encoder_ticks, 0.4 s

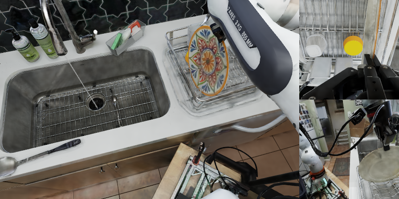R joints -24 -19 -43 -112 -8 113 -23, 179 -518 290, 17 -19 -97, 67 74 -2, 4. Camera 136 -2 748, 25 -40 -88, -86 -51 -2
1780,1828,1557,768,1952,3330,1786,4

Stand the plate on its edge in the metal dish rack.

1791,1856,1522,783,1988,3328,1743,0
